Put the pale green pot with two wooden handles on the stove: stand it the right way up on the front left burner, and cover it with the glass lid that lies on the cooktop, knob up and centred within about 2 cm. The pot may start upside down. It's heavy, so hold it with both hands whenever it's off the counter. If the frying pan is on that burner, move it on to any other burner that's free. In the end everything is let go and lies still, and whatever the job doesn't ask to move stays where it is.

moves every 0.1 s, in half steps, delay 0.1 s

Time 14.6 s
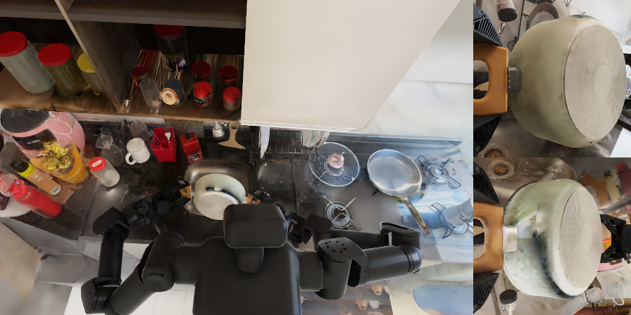C560 R516773358422515561504404529084e634718291 L456774369583520553495595470084e402750263

R540488495522474502490 L546486500521530490490
R542488499522476502490 L546486500521530490490
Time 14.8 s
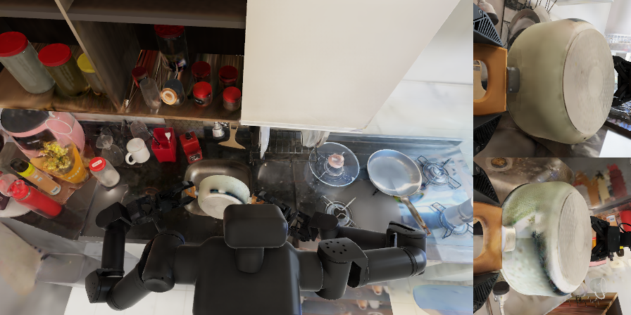C560 R520772357417509554503402522084e636715290 L461772368589513544496597478084e402752271

R544488500522476500490 L547486504521530492490e507510584
R544488500522476500490 L547486506521528492490e513508583
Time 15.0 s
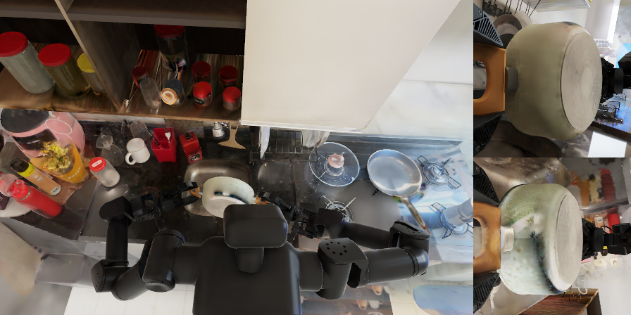C560 R524771356412505546502401514084e636713290 L466771367594507535498599486084e403754279

R546488500522476498490 L546482500524530494490
R548488500524476498490 L548484502526526494490
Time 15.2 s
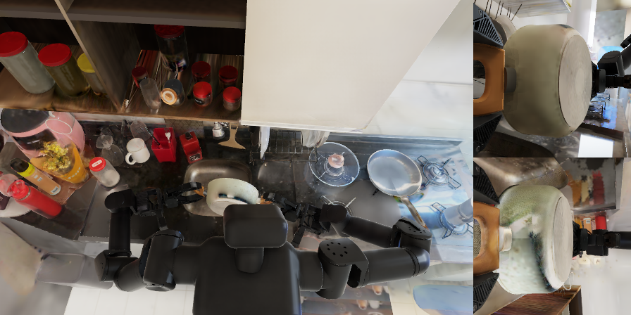C560 R528770355407502538500400505084e636712290 L471771366597503524499600493084e404754287

R546488502524478496490 L546482500526528496490
R547488504522480496490 L546484496526528498490e494482555
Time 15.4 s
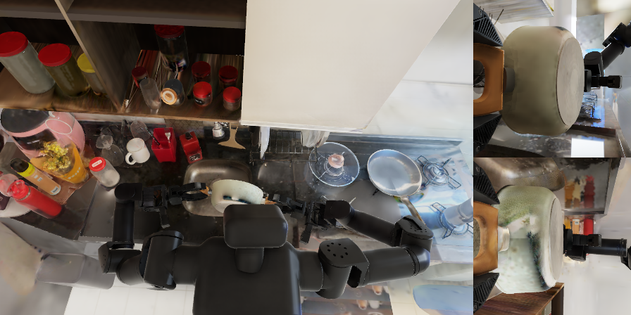C560 R533769354404500528499400496084e636711291 L476770365599499514501600502084e405754293

R544488502522480496490 L546484498526528500490
R544490502522482494490 L544488494524530502490
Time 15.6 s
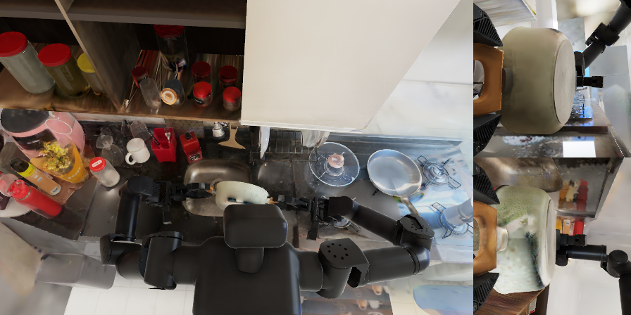C560 R537768353402500520498401488084e636710292 L480769364600497504502599511084e404752298

R542490503521482492490 L544488496526530502490e485462561
R544490502519480492490 L544490496526530504490e487458561
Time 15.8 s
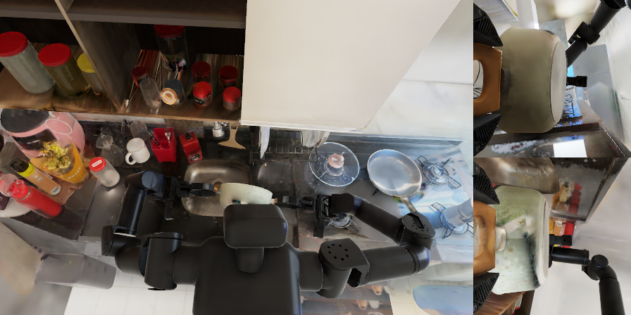C560 R542768352401502512496402479084e636710293 L485768364600498493503598519084e404750304

R544490502519480492490 L544492492527530506490
R544490502521480492490 L546492496529528506490
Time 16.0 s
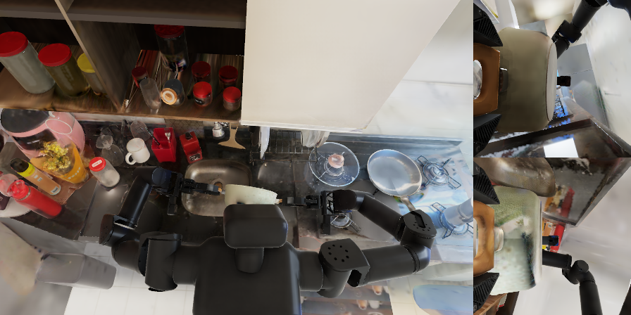C560 R547768351400505504495404472084e636709294 L489768362598501482504596527084e403746310

R546490502523480490490 L548492498528524504490
R548490502523480488490e502496496 L552492500530524504490e514478547
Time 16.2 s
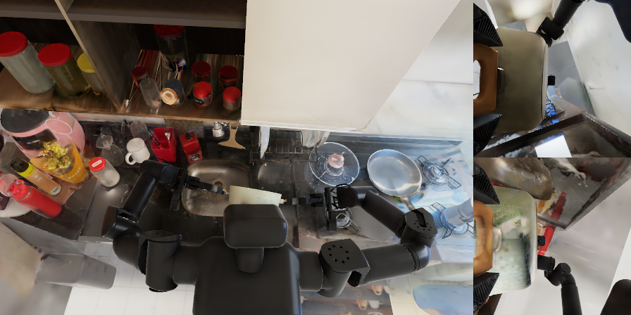C560 R551768351401509496493407463084e636708295 L493767361596505473505593535084e404744315

R552490502525482488490e503496492 L554492500530520504490e513480541
R550494498523482488490 L554494498530516504490
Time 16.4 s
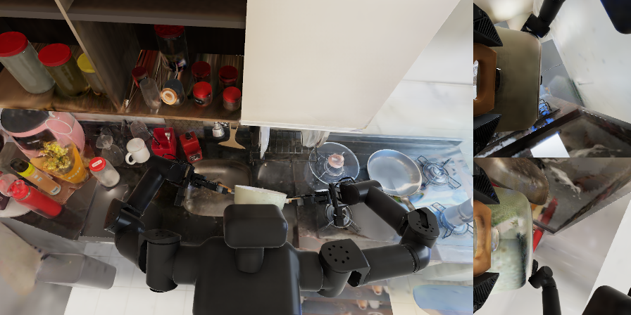C560 R557768350402516488491412454084e636707295 L498767361593510466507589544084e406742319

R552498496523482486490 L556496497530510500490
R552494500525482486490 L558496499532506497490
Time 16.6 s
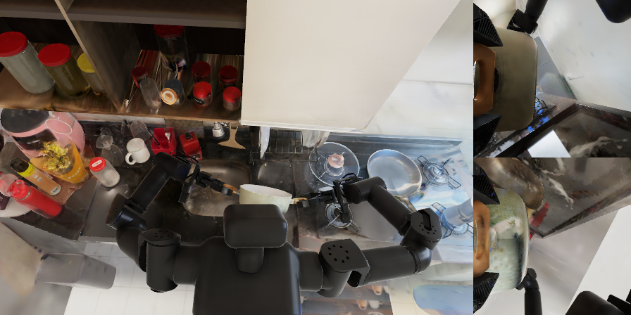C560 R562769349404523482490417446084e636706294 L503767360591515462508585553084e407742322

R552494500525482486490 L556496497530502496490
R550496498525484484490 L554498496530502496490
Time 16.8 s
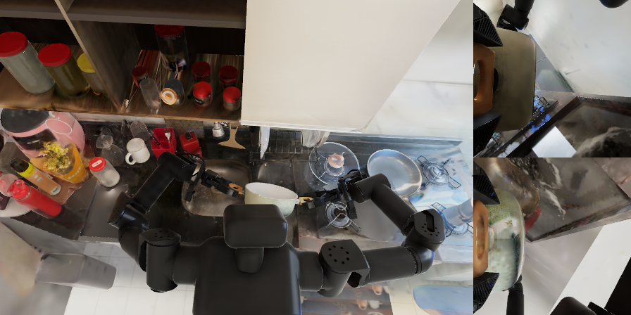C560 R568769349408531478489423437084e637705293 L509767360591519463509578562084e409743322

R548496498525484484490 L552498496530500496490
R548496498525484484490 L554498496528500494490
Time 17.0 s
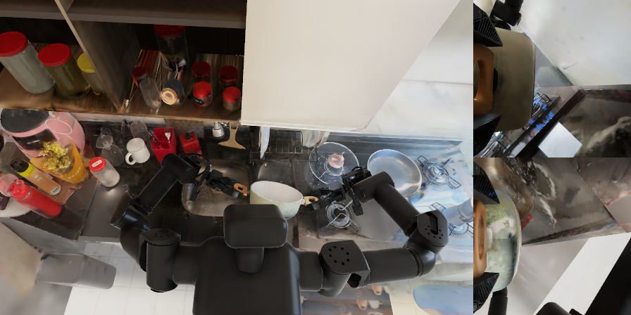C560 R574770349412540475488430430084e638703292 L514767360591522464510571570084e410744321

R550498498525484482490 L554498494528500494490
R552496496525484482490 L555498491530500496490
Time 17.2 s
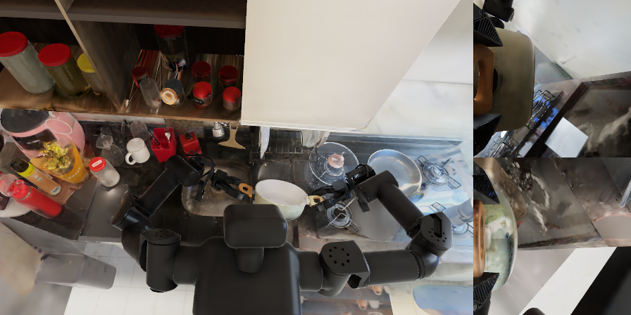C560 R580771349417549474487438423084e638702290 L519768359591525467511563577084e411746321

R554496498525486482490 L557498491530500496490
R558496495525488482490 L562496493530498494490
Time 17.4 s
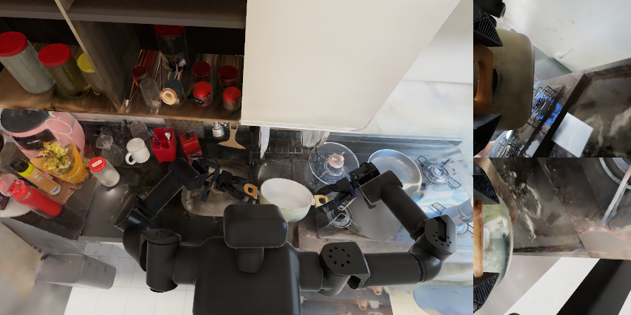C560 R586771349423558474487446417084e639700287 L525768359591528470511555583084e413748320

R564498495525490482490 L568496492530498494490
R568498494525490482490 L572496492530500494490e523510508
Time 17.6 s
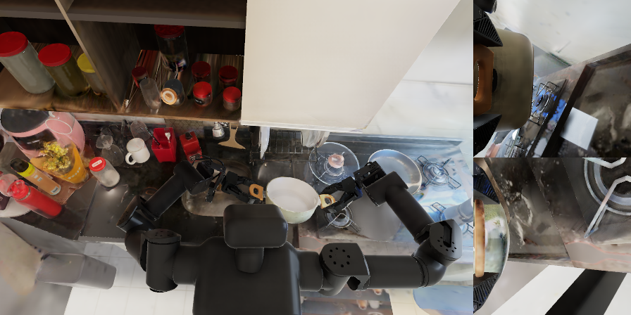C560 R592771349429567477487456411084e639698283 L531768358592530473511546588084e414749320

R542496495515496491490 L548496496520500496490e515502509
R540496495515498493490 L548494498518502497490
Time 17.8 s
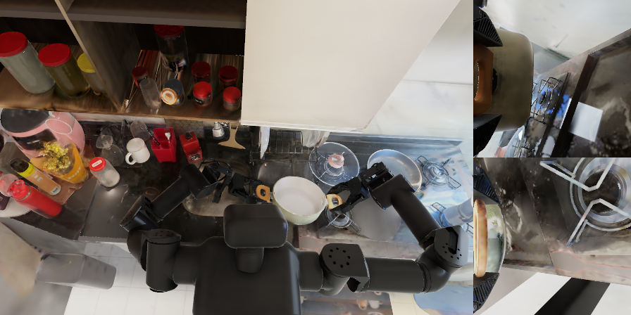C560 R599772348434573480488464408084e640697279 L537769357592531476511538592084e416750320

R558502497521496488490 L564492503524500496490
R558500495519498490490 L566492499522500496490
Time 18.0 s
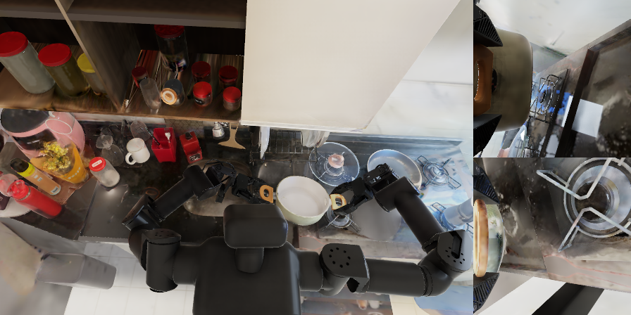C560 R604772348438577484487471405084e640696276 L542769357592532478512531594084e419751321

R556502495517498491490 L564492499522500496490
R564504497519498490490 L572494500524500494490
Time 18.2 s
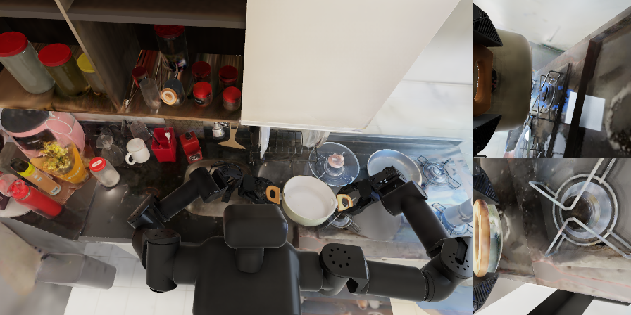C560 R610772348442581489487478403084e640695273 L548769356592534480512524596084e422752322

R564504495517500493490 L572494498522502494490
R563506491515500493490e498478480 L572494496520502494490
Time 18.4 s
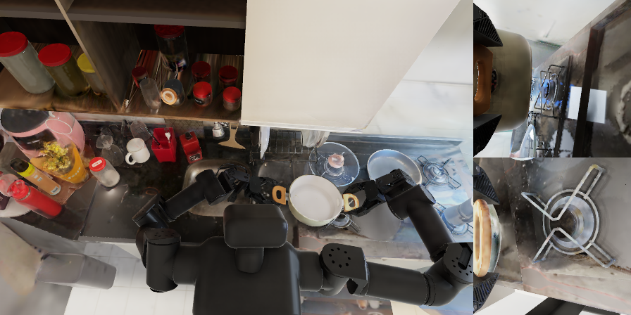C560 R617772349445584495488486402084e640694270 L555770356592535483512516598084e426753323

R568508492513500493490e499478486 L576492498518500495490
R565512489511500493490 L574494494516502495490
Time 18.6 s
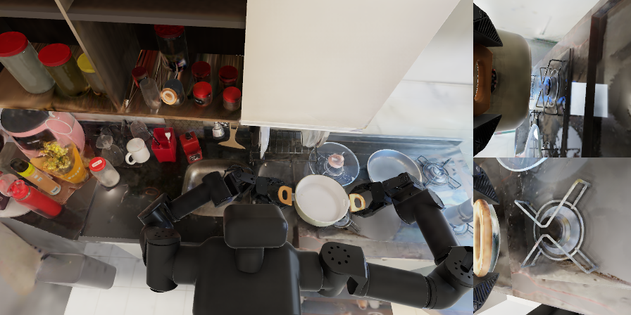C560 R624773349448586500488493401084e640692268 L561771356592535485512509599084e430754324

R563514489508502495490 L574494496512502495490e548498522
R567512488502502496490 L578494494508502495490e552494524
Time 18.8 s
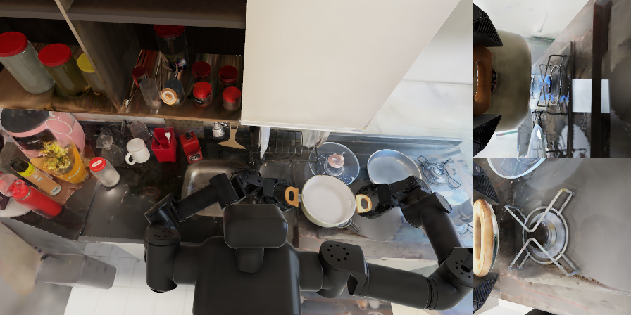C560 R631774348451587504488498401084e639691267 L568772356593536487512505599084e435755326

R563512491502502498490 L574494496506500496490
R561520491 L572500496
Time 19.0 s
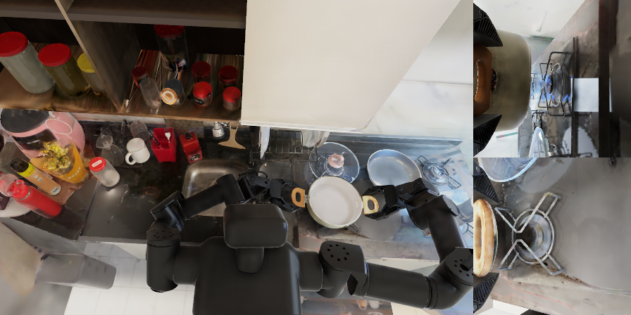C560 R638774347453588505487499401084e640692268 L575773355593536487513503599084e440754327

R561526491498502500490 L572506496
R555524491 L566506497e549490516
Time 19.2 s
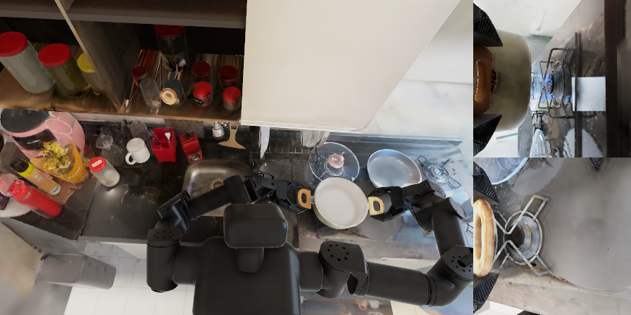C560 R645776347453588506487500401084e640693271 L581774354593536488512502599084e446755328

R536516493 L546498498e530486520
R520522494 L530502502
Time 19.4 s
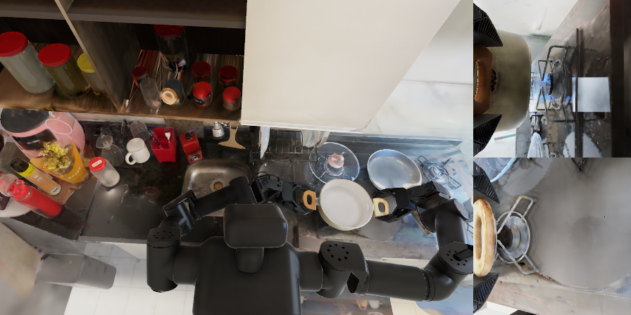C560 R650778346454589505488499401084e640695274 L587776354593535487512503599084e450754329

R516528495 L526510502
R513530493 L524512498
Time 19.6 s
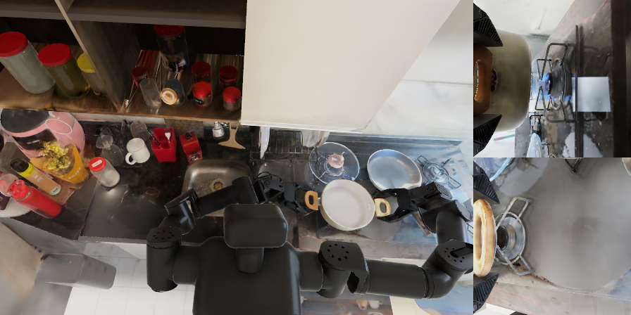C560 R652780346454588506487500401084e640696275 L589778354593535487512502599084e451753330

R509526493 L520508498
R507522493 L518504499e509492509
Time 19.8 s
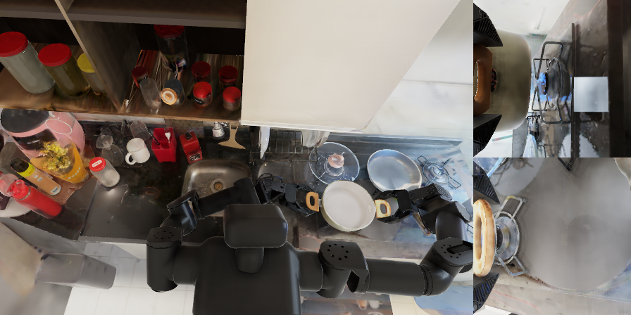C560 R654783346454588505487500401084e640698277 L590781354593536488512502599084e452754330

R505516494 L518500499e507490511
R502514496 L512498503
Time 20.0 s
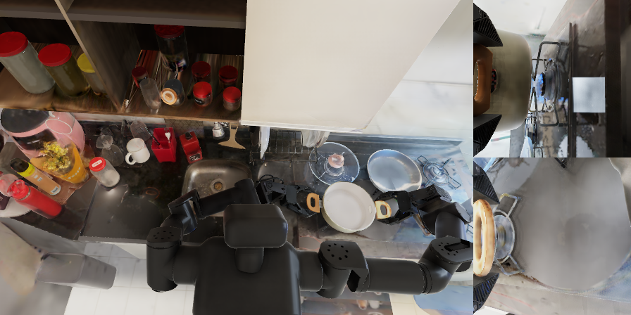C560 R655785346454589505487499401084e640699278 L591782353593535487512503599084e453753330

R500512498 L510496503
R500514496 L510496501
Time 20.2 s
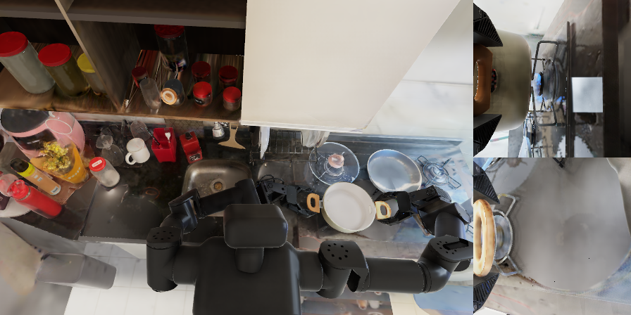C560 R655786346454589505487499401084e640699279 L591783353593536487512503599084e453753331

R500514496 L510498501
R500514494 L512498501e505492510
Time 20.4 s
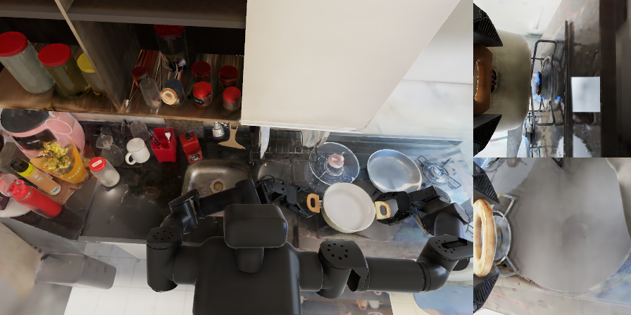C560 R655787346454588505487499401084e640700280 L592784353593536487512502599084e453753331

R500508494 L510494501e503490510
R496506498 L506490503
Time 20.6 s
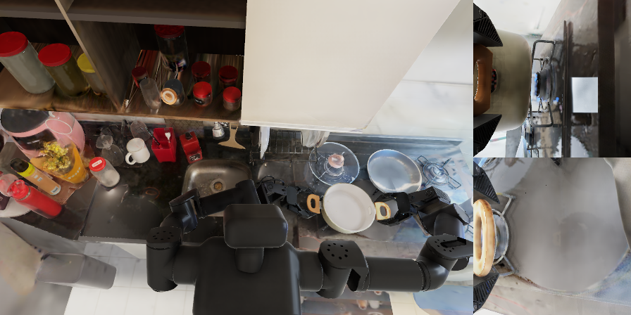C560 R656787345454589505487499401084e640700280 L592785353593535487513503599084e453752331

R494504498 L506490503
R496504498 L506490503
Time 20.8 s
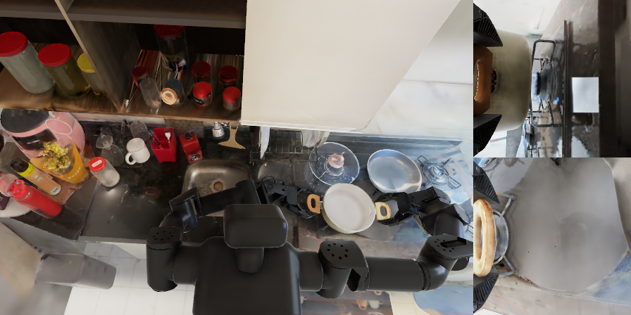C560 R656787345454589505487499401084e639700280 L592785353593535487513503599084e453752332

R496504498 L506490503
R496504498 L506490503
R496504498 L504492502
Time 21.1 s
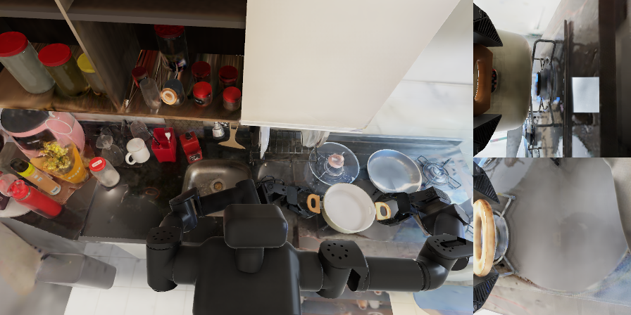C560 R656787345454588505487499401084e639701280 L592785353593535487513502599084e453752332

R496504498 L504492502
R494504498 L504492502
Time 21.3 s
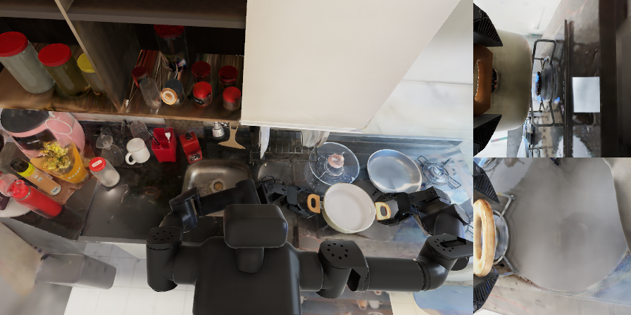C560 R656787345454588505487499401084e639701280 L592785353593535487513502599084e453752332

R494504498 L504494502
R494504498500500500516 L504494502502500500520
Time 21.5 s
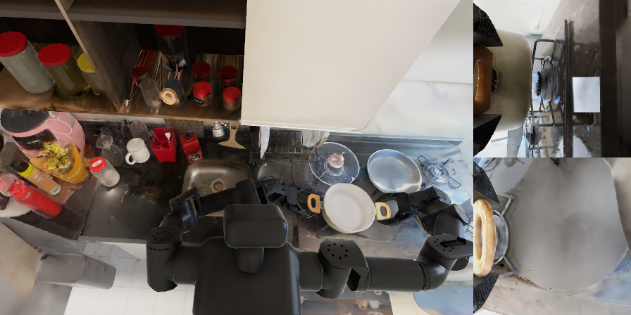C560 R656787345454588505487499401084e639700280 L592785353593535487513502599084e453752332

R496504498500500500516 L504494502502500500520
R496504496500500502514 L504494500500500498518
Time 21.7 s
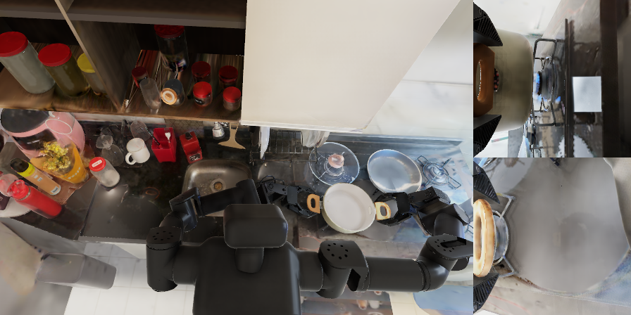C560 R655788346454588506487500401088e640700280 L593784353593534487513501599090e454752332

R503502494498500500507 L496504504500500500508
R503502494 L496508504
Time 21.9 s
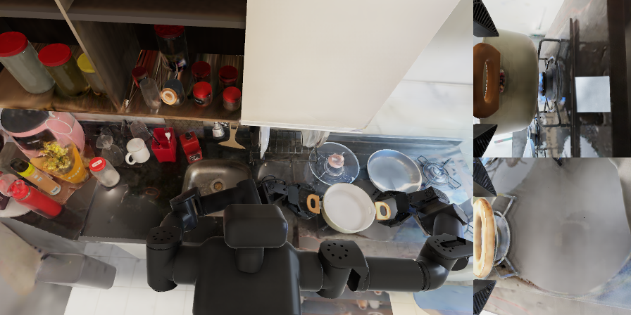C560 R655788346453588506487499401098e639701280 L594783353593534487513501599103e454752332

L496506502
hold
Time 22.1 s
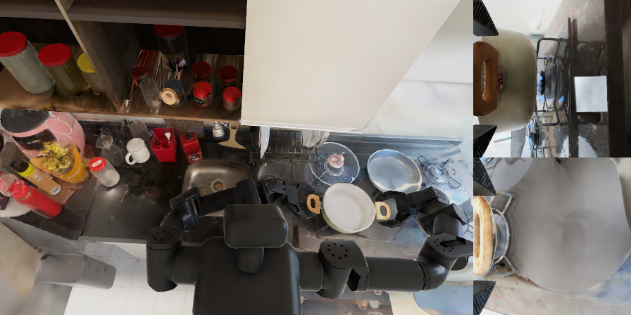C560 R655788345453588505488499401099e639701280 L593783353593534487513501599104e454752332

hold
R506470500 L480490502
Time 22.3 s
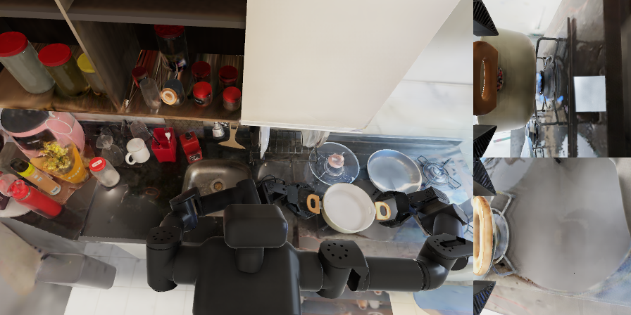C560 R655788345453588505487499401099e639700280 L593783354593534487513501599104e453752332

R512440499 L458478503
R513446507 L465480509
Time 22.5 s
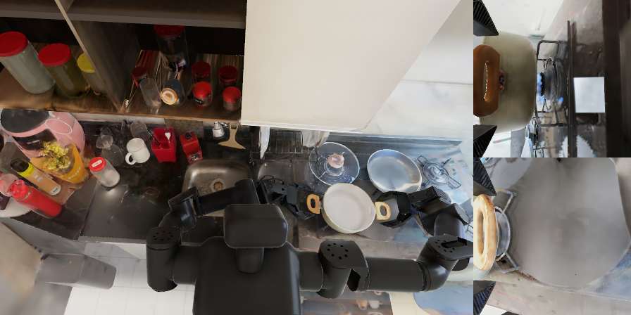C560 R656785344453588503488497401099e640700280 L591782353593534487513501599104e451751332

R504448522504506500500 L465480509
R497440532502508500500 L458476505
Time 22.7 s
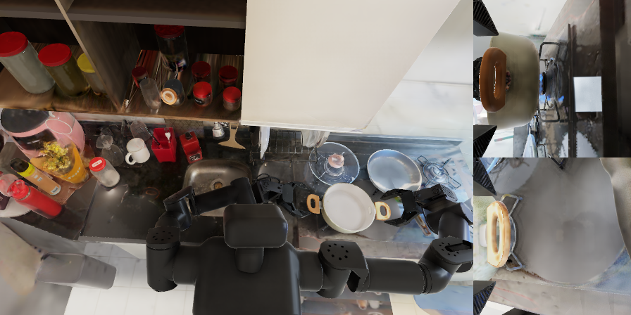C560 R657780345454588504486498401099e640698278 L587781354593534487513501599104e447751333

R497442532504506498500 L461478509e459482511
R488460547504508498500 L462480507e461482511
